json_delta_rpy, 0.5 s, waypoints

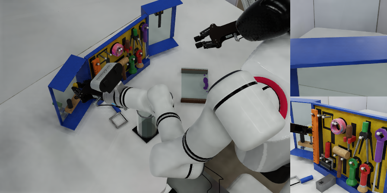R 371 -170 165, 59 69 -42, 76 -65 0, 22. L 523 219 128, 89 22 -41, 24 -97 1, 14. Camera -146 582 1050, 43 -42 -80, -70 -72 0

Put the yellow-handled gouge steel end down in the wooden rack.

{"right": {"position": {"x": 0.0, "y": -0.1, "z": -0.1}, "grip": 0.34}, "left": {"position": {"x": 2.1, "y": 2.5, "z": -5.0}, "rotation": {"roll": 0.8, "pitch": -0.1, "yaw": -0.2}, "grip": 0.00}}
